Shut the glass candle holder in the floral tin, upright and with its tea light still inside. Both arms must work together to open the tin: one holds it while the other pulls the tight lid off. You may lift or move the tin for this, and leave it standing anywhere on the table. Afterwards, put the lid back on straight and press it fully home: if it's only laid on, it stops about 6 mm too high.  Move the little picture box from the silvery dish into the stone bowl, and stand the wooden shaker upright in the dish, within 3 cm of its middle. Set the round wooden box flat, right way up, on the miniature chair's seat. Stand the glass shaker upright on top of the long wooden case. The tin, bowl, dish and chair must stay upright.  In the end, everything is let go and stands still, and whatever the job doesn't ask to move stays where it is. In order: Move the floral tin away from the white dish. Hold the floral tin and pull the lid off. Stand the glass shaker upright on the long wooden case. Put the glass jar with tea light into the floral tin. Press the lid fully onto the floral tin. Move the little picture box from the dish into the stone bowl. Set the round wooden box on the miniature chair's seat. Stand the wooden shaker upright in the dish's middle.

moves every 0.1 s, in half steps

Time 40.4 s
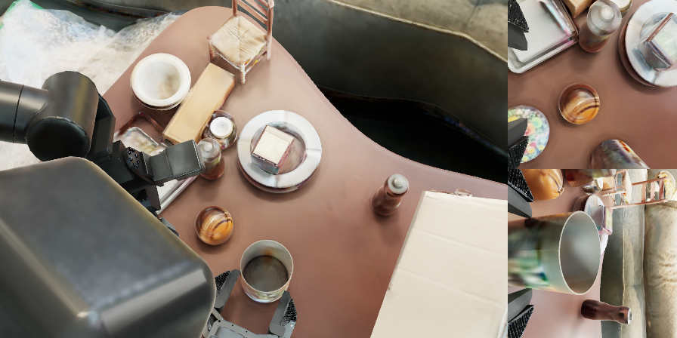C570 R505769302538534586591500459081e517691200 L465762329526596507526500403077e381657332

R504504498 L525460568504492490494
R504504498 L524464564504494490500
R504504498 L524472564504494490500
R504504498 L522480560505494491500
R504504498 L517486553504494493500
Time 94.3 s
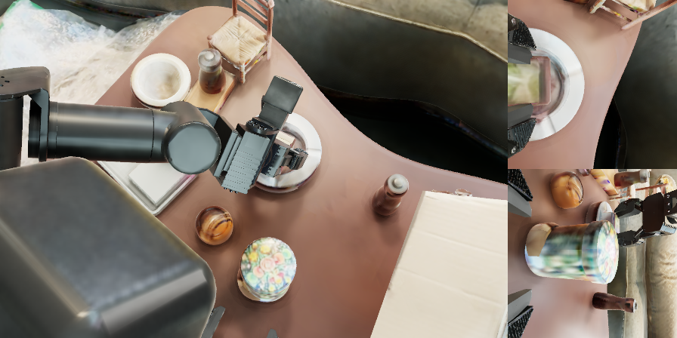C570 R499769286539534586591500459082e516689194 L513767361525587543587500451046e420674326

L500500500500500500484
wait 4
L500474500
L500450500
L495430506
L486424509
L460448515
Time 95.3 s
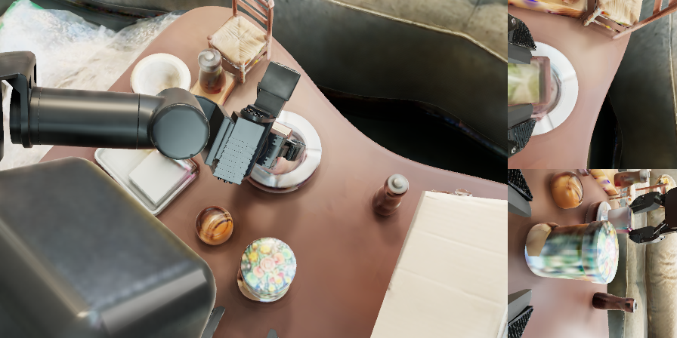C570 R499769286539534586591500459082e516689194 L510755361525587543587500451046e414672329

L442472518
L425486521
L454492510e453498496
L455492511e456498493
L444492512
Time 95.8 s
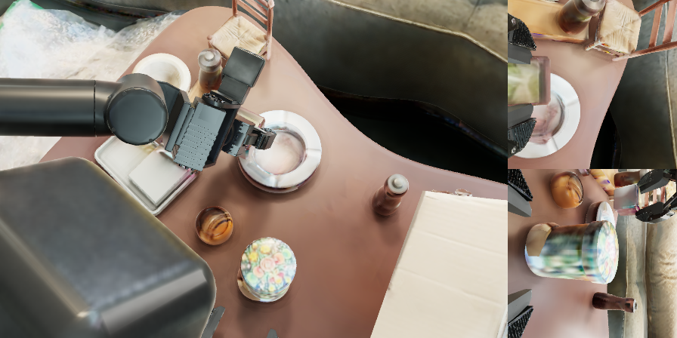C570 R499769286539534586591500459082e516689194 L496751364525587543587499451046e401669330

L425492521
L450494514
L454496515
L446496522
L427496534
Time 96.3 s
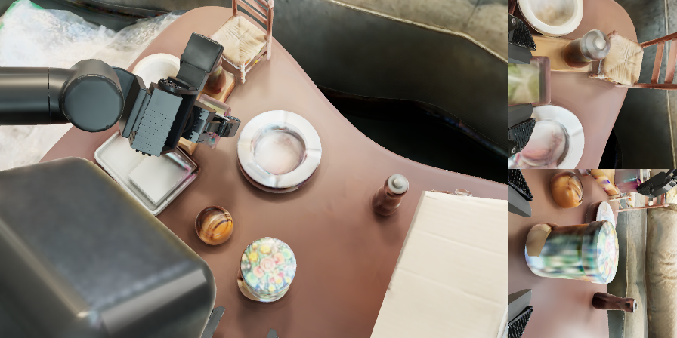C570 R499769286539534586591500459082e516689194 L482750370525587543587499451046e388664331

L452498524
L455500524
L449500530
L430502542
L455500530
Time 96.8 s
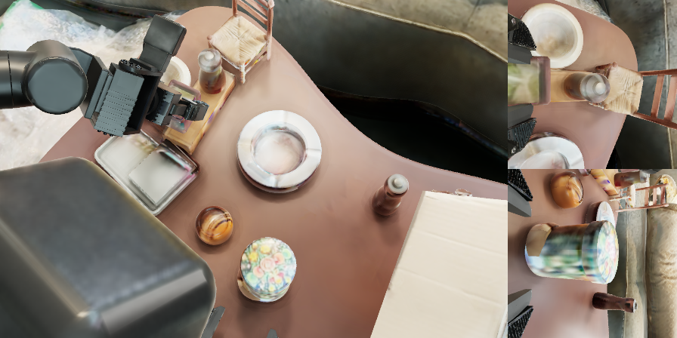C570 R499769286539534586591500459082e516689194 L469750377525587543587499452046e379658330

L456504531e477492490
L457504534e477490490
L446506540
L458504532
L474502520
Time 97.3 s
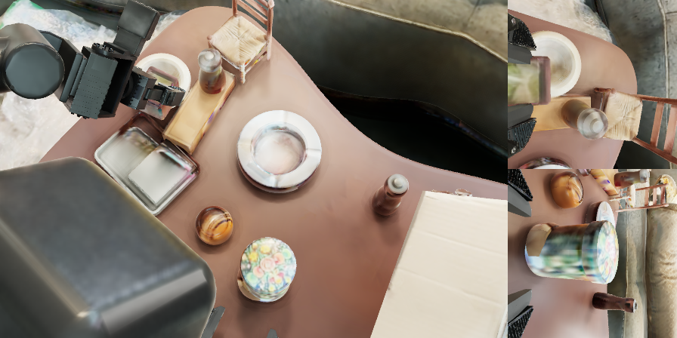C570 R499769286539534586591500459082e516689194 L459752384525587543587499451046e375655329

L478500518
L480500517
L481500518
L485500516
L487498515
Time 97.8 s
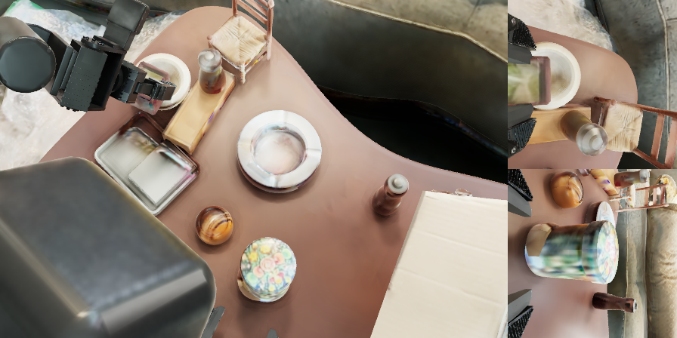C570 R499769286539534586591500459082e516689194 L455752387525587543587499451046e373654329

L485498514
L485498514
L488500513
L492498509
L498496506
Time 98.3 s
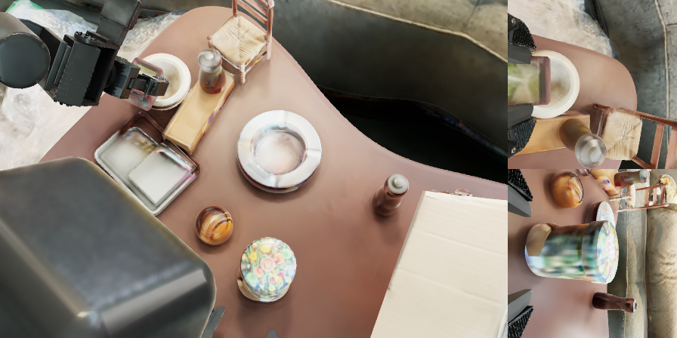C570 R499769286539534586591500459082e516689194 L453753389524587543587499452046e373653329

L500496503
hold
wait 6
L506502511493502505490
L513504522484502509490
L526498540477500511490
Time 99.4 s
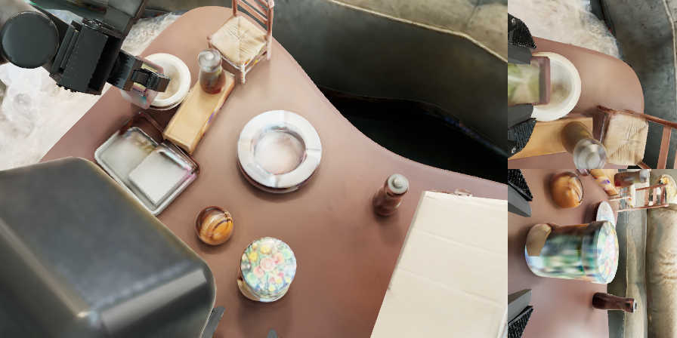C570 R499769286539534586591500459082e516689194 L453754391520591535587500451046e378654332

L531496546472500513490
L525494535485498508490
L517506523493498505490
L509526508492500503490
L506520505495500503490
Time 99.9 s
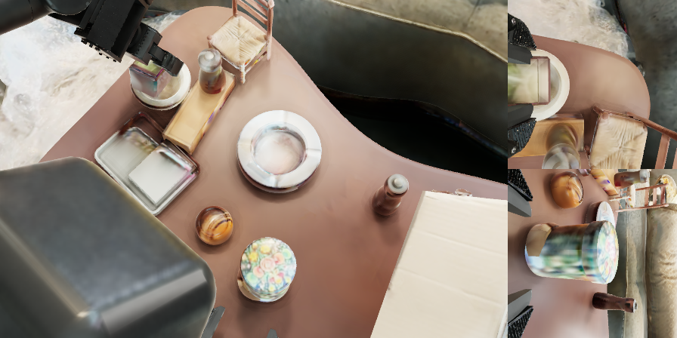C570 R499769286539534586591500459082e516689194 L457755397514596524587499451046e393655339

L506512508
L506516508
L504514504
L503510500505500497490
L501508499512500492490
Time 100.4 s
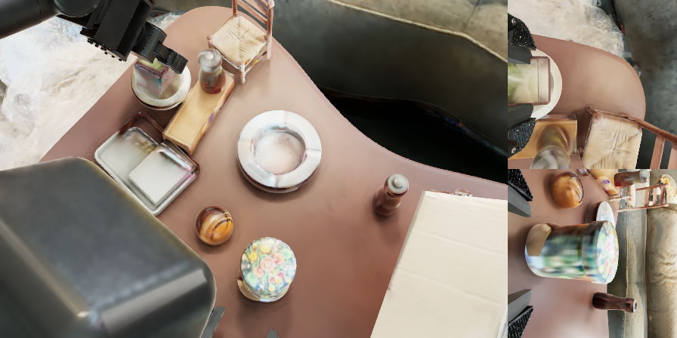C570 R499769286539534586591500459082e516689194 L459757400516595527587500451046e395656339

L495512490516502491490
L492514485518502489490
L492512485515500492490
L492514485514500494490
L495512488516500491490
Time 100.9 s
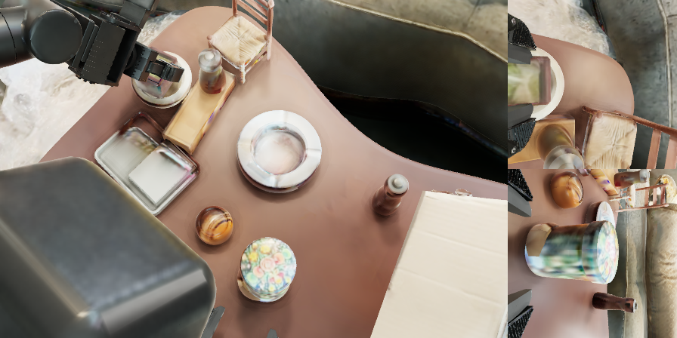C570 R499769286539534586591500459082e516689194 L458759398523588541587500451046e384658333

L494510489509500492490
L494510489
L498504496499500501518
L500502497499500501518
L500502497500500500516
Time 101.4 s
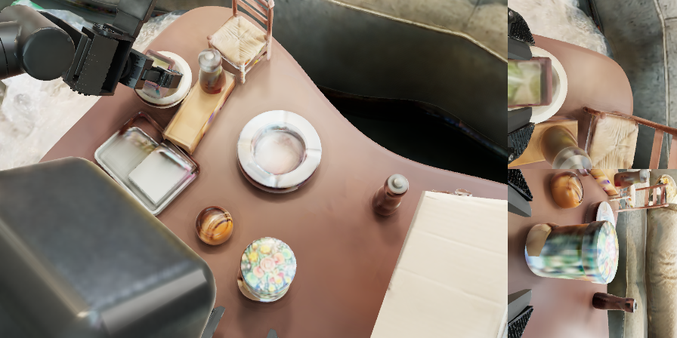C570 R499769286539534586591500459082e516689194 L457760397525587544587500451058e382658332

L503502500500500500508
hold
hold
hold
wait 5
L497474492
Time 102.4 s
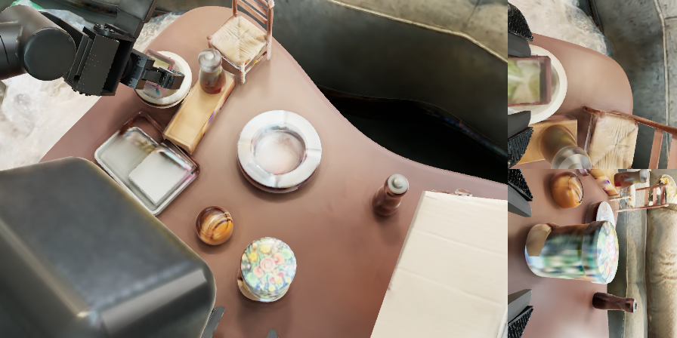C570 R499769286539534586591500459082e516689194 L457760397525587543587500451063e382658332

L494448486
L505454464501504499500
L515474444501508499500
L518492438499508499500
L515506438497508500500
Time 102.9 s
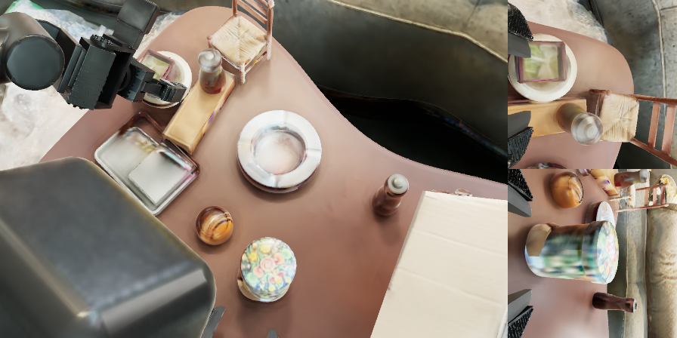C570 R499769286539534586591500459082e516689194 L460752386527586543585500447063e376655330

L518514438500508500500
L523520426500510500500
L514514448499508499500
L517512448499508499508
L522514442500508500508
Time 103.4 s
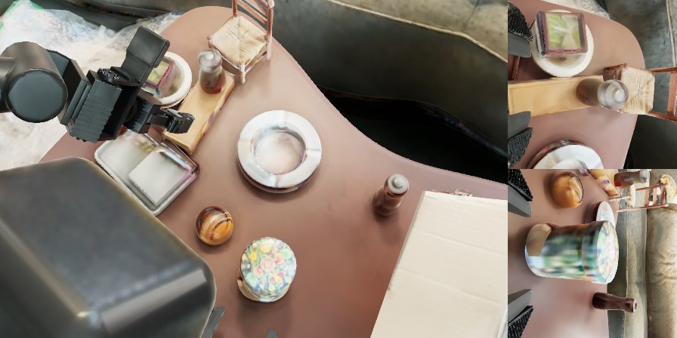C570 R499769286539534586591500459082e516689194 L464755373530586541581500441066e375657328

L527520425497510500507
L518514447497508500500
L517512451500506500500e499520483
L519514442500508500500e502526480
L528520420499510499500
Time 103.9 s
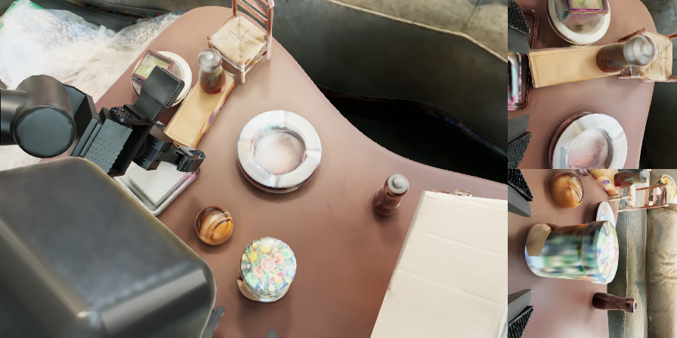C570 R499769286539534586591500459082e516689194 L469759359532586539577500436071e375662324

L517512448499506499500
L520512448499508499512
L521514441500508500512
L528518423499510499510
L517514445497508500505
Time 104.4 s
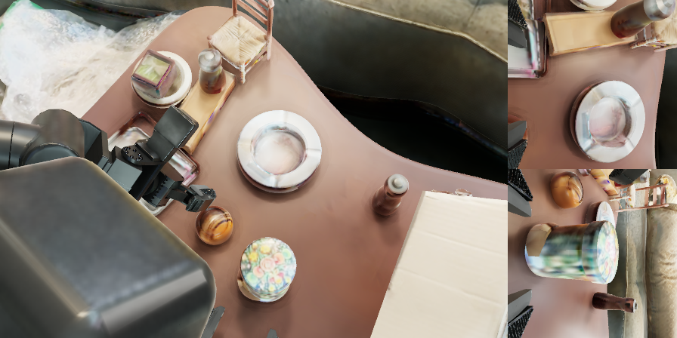C570 R499769286539534586591500459082e516689194 L474762344535586536572500430082e377667321

L515512450497508500500
L520512448500508500500
L522514439499508499500
L517512448
L509506468500504500500
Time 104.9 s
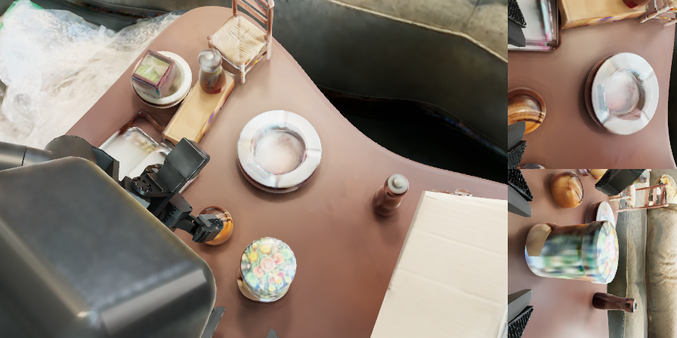C570 R499769286539534586591500459082e516689194 L478765333537587534568500427083e380670319

L511504472
L508506475500504500500
L507506474
L504504480
L505504483499502499500
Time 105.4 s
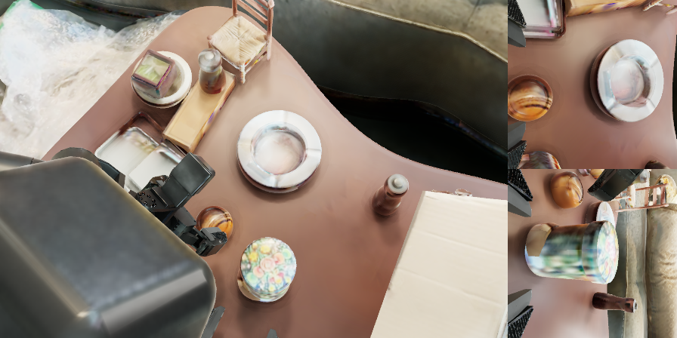C570 R499769286539534586591500459082e516689194 L480766329537587533566500425083e381672318

L507504483
L506504484
L506502484500502500500
L501502490
L500502494
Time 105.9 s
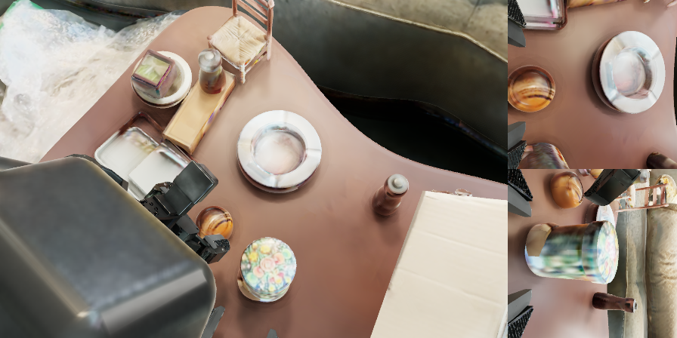C570 R499769286539534586591500459082e516689194 L481767326538586533565500424083e382673317

hold
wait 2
L503518497
L508532497
L505530497
L504522498
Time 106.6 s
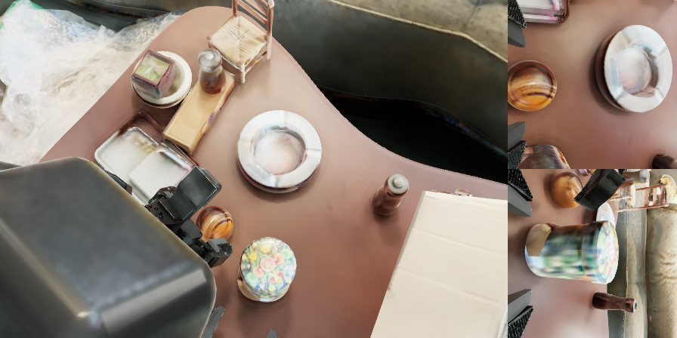C570 R499769286539534586591500459082e516689194 L482771325538586533565500424083e384675316

L503520500
L503520500
L504518498
L503516500
L503514500
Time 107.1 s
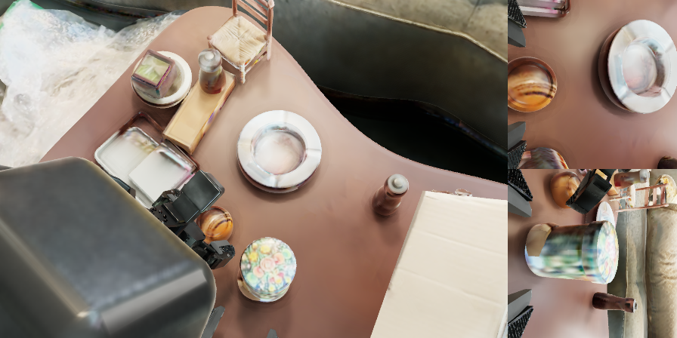C570 R499769286539534586591500459082e516689194 L483776326538586533565500424083e386677315

L501514501
L503512503
L501508501500500500468
L500504500500500500468
L501500499500500500471
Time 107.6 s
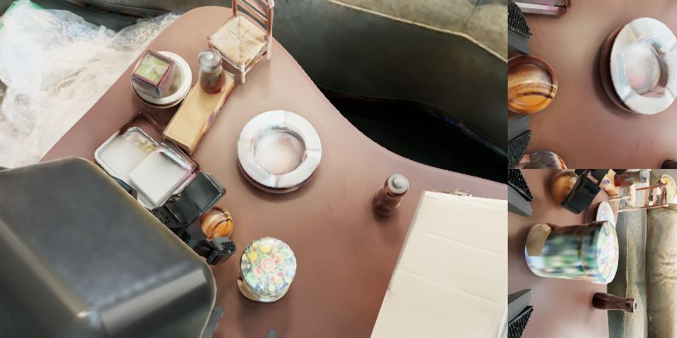C570 R499769286539534586591500459082e516689194 L484778326538586533565500424068e387678315

L500500500500500500483
L500500500500500500484
L500500500500500500484
L500500500500500500484
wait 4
L500478506
L502454513
L509436550501498499490
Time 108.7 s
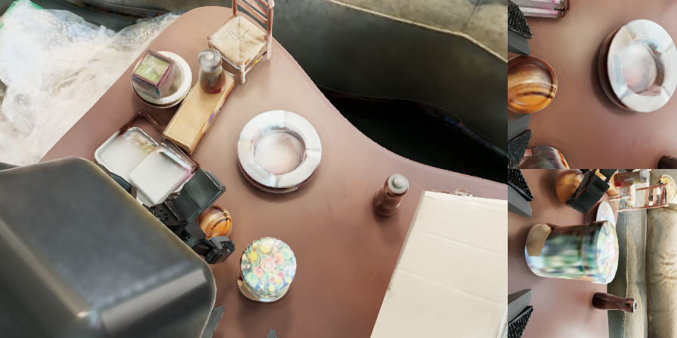C570 R499769286539534586591500459082e516689194 L483775325538587532565500424067e386676316

L513430584501496499490
L513428603501494499490
L515426604501494499490
L515426604
L516426602504496498490e506476529
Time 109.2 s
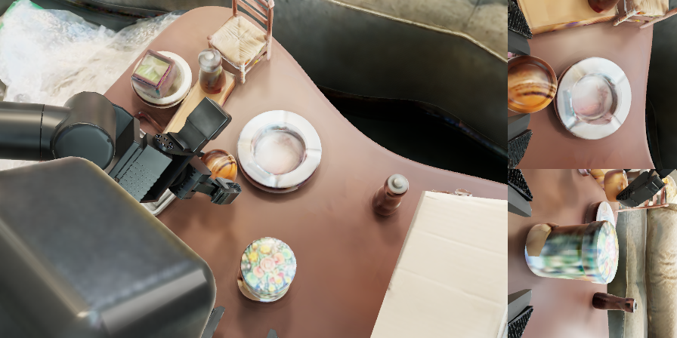C570 R499769286539534586591500459082e516689194 L486757348537587532567499426067e386668326

L513428605504494498490e511478526
L513430603501494499490
L516426602
L516424602503494497490
L517426601503494497490
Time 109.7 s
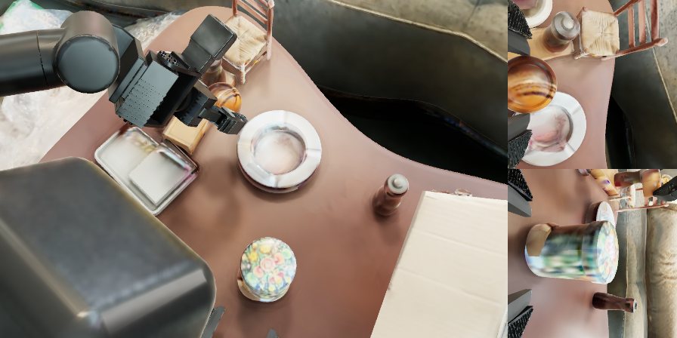C570 R499769286539534586591500459082e516689194 L488742370536587534570499429067e389662333

L516428600501494499490
L516426602
L516426602503496500490
L515446594503494500490e544480523
L515468583501494499490e544488517
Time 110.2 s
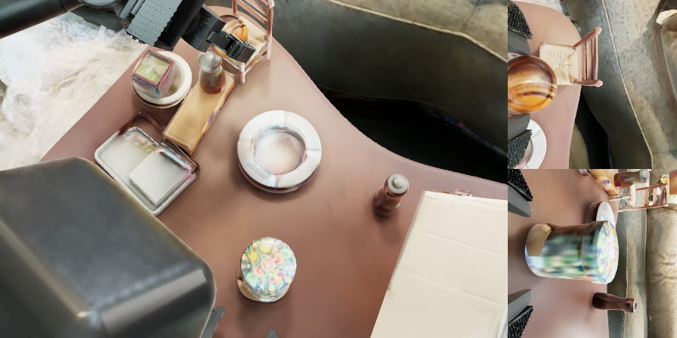C570 R499769286539534586591500459082e516689194 L492727395534587536573500432067e400654341

L513484573
L508512563501496499490
L507536555501494499490
L504558544
L503562532501496501490
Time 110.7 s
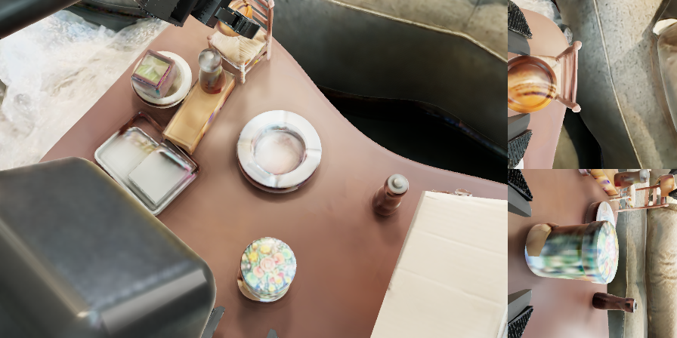C570 R499769286539534586591500459082e516689194 L493733408534587537575499434067e409654343

L504556522
L502552510500498500490
L499546507
L499528507
L502522504
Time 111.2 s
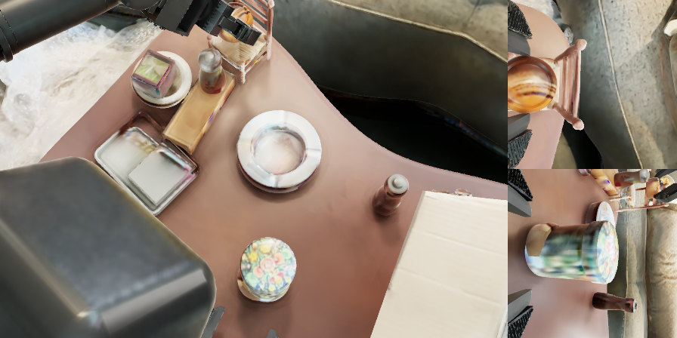C570 R499769286539534586591500459082e516689194 L493745412533587538576500435067e415656341

L503520505500498500490
L502520504
L502516504
L502514504
L502514504
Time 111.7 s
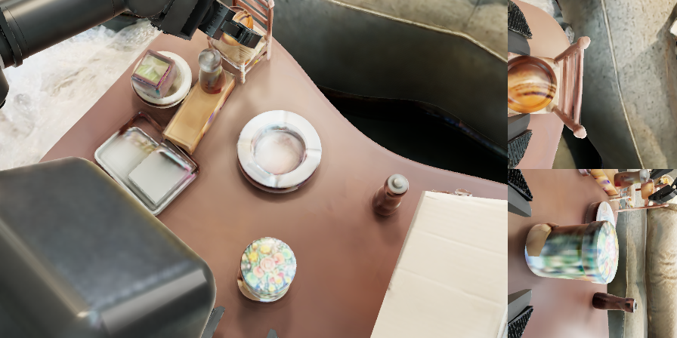C570 R499769286539534586591500459082e516689194 L494749413532587538577500436067e418657341

L502514504
L500510503
L501504501
hold
hold
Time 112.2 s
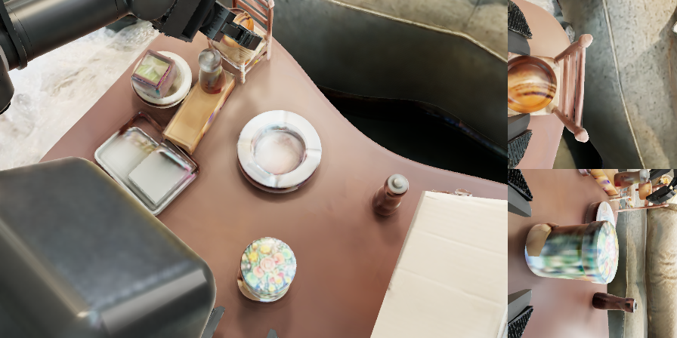C570 R499769286539534586591500459082e516689194 L494751413532587538577500436067e419658340

hold
hold
L498508493
L495514488
L494518486
L493514493
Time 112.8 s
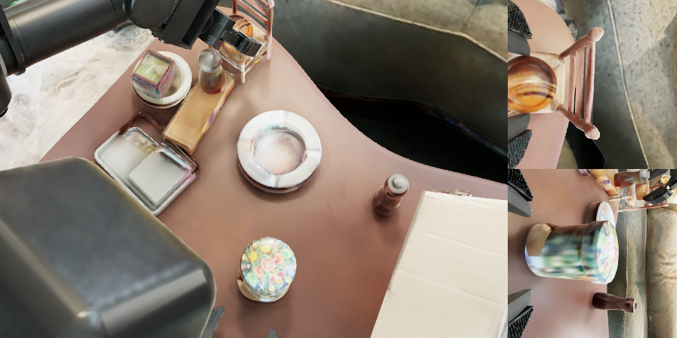C570 R499769286539534586591500459082e516689194 L494754411532587538577500436067e418659339

L497512495
L496512496
L497514497
L499516499
L499512499
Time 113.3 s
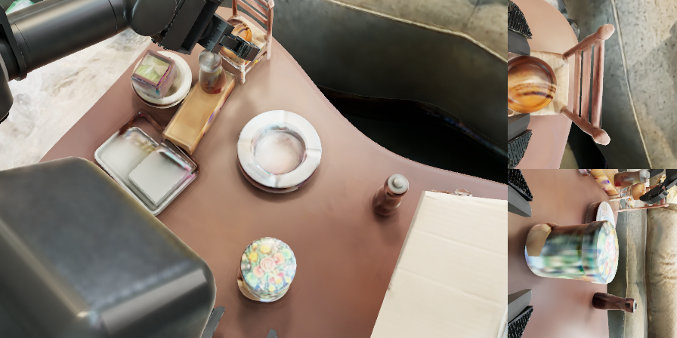C570 R499769286539534586591500459082e516689194 L493757410532586538577500436067e419660339

L500506497
hold
L500500500500498500516
L500500500500498500516
L500500500500500500514
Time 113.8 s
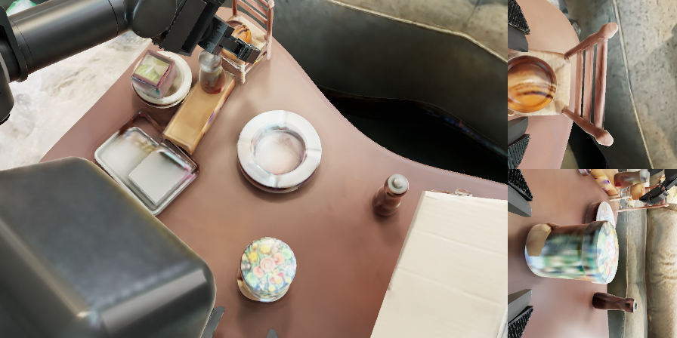C570 R499769286539534586591500459082e516689194 L493757410532587539577500436074e419660338

L500500500500500500508
hold
hold
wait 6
L497474495
L492448488
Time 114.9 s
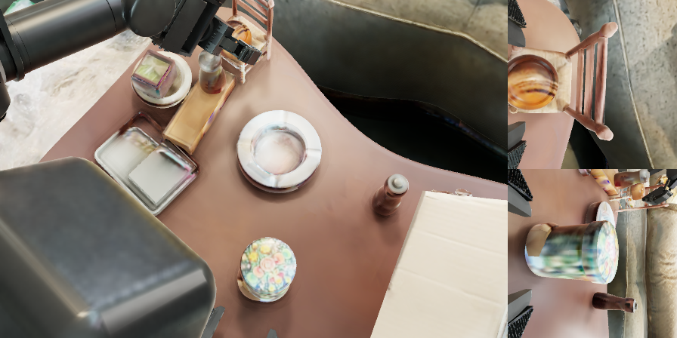C570 R499769286539534586591500459082e516689194 L493756409532587539577500437083e418660339

L505426473501506496484
L520420459504510493484
L538450445505512491486
L543480442505512491492
L543498437504512493500
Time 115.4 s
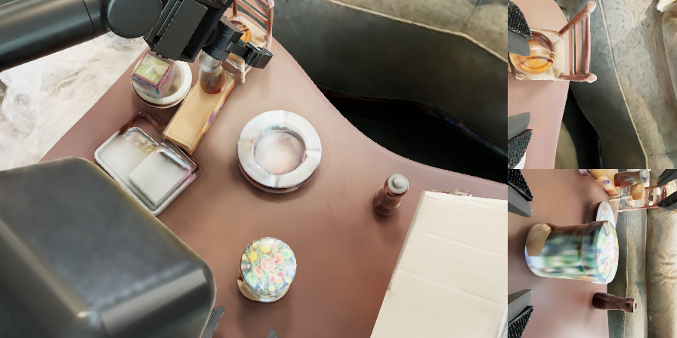C570 R499769286539534586591500459082e516689194 L500741398540583539572498430067e407660338

L527500457504508496500
L527504460504508496500e496522483
L534506453504510496500
L546508436504512493500
L534504455504508496500
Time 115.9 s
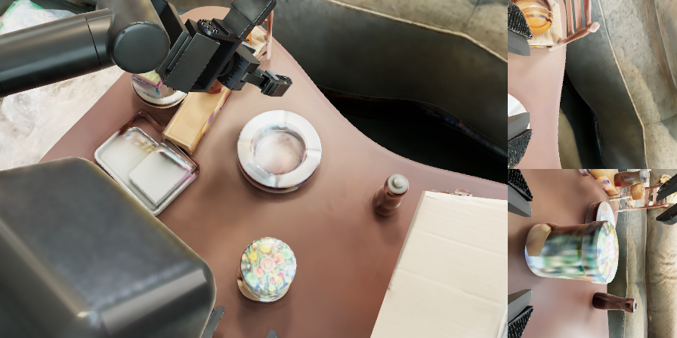C570 R499769286539534586591500459082e516689194 L509742386547579539566497425067e406665335

L530510454503508497500
L540508450505510494500
L549510436504512493500
L531510453501508496500
L530508457504508496500
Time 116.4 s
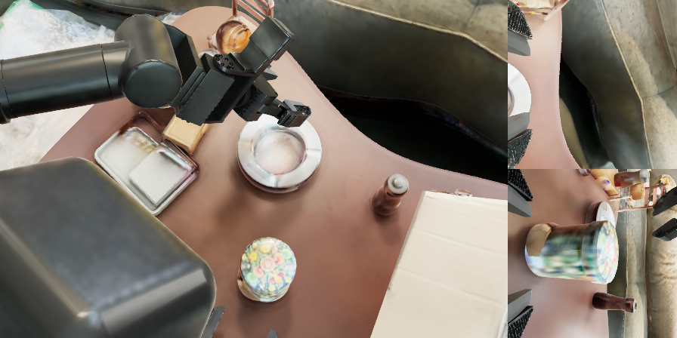C570 R499769286539534586591500459082e516689194 L518743376553576537561496420067e407669332

L538508451505510494500
L549512433504512493500
L533510451501508496500e511522478
L530508454503508497500e511522478
L538506451505510494500
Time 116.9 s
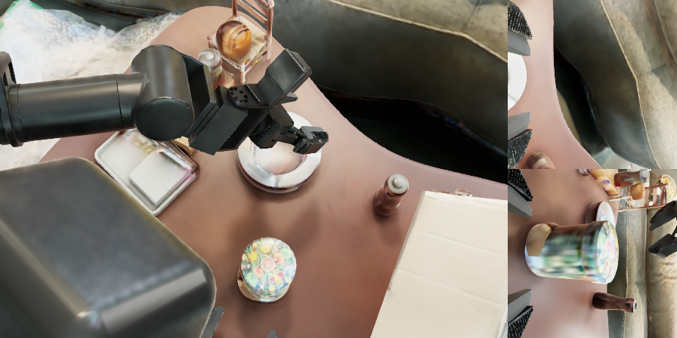C570 R499769286539534586591500459082e516689194 L527745364560571537554498416067e410674328

L549508436505512491500
L531508453501508496500
L530510454501508496500
L540510452505510494500
L547516435504512493500
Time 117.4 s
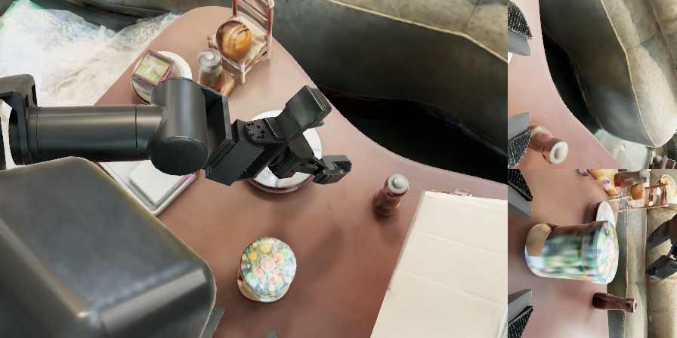C570 R499769286539534586591500459082e516689194 L538746352567566534547498412067e415677324

L530514452503508497500
L527518457503508497500
L533520457505510494500
L535522451502510494500
L526522459503508497500
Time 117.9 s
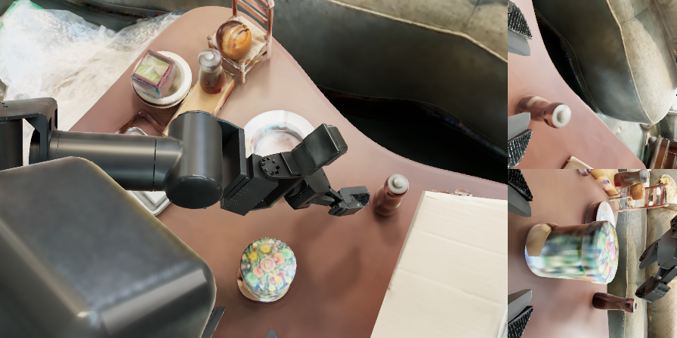C570 R499769286539534586591500459082e516689194 L546750341572562531540499408067e420680319

L517512475
L513514479501504499500
L512514484503504497500
L509516484
L506514484500504500500
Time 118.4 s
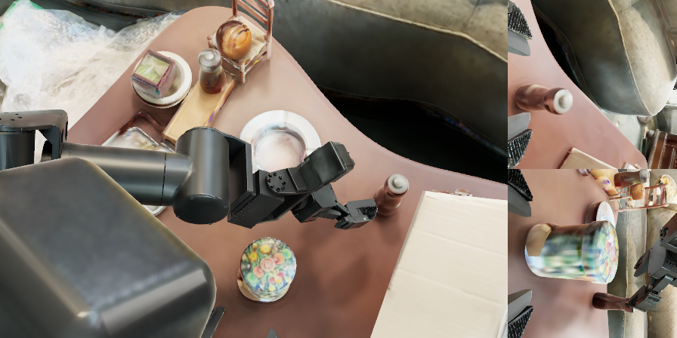C570 R499769286539534586591500459082e516689194 L549753337574560530537499407067e423682317

L508510485
L506510490501504499500
L508510488
L505512488
L505508491
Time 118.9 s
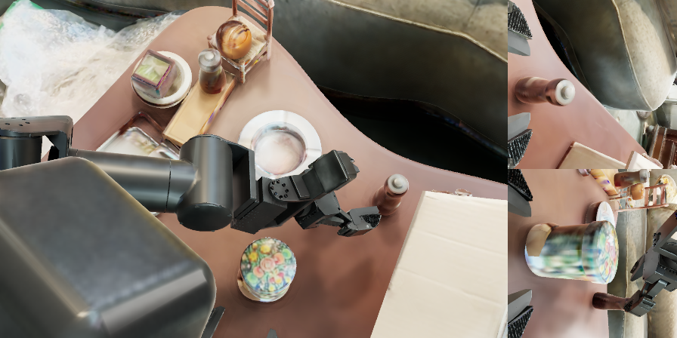C570 R499769286539534586591500459082e516689194 L551755334575559528536500407067e425682315

L501504496
hold
hold
L520516502
L536526505
L531520504
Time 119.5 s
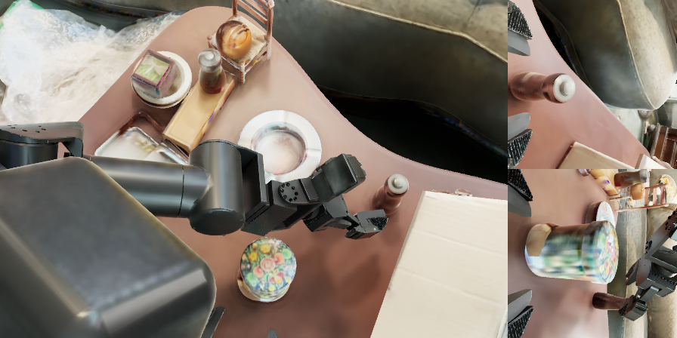C570 R499769286539534586591500459082e516689194 L554759334575559528535499406067e429682313

L526514507
L525518508
L523516507
L522512506
L514508505
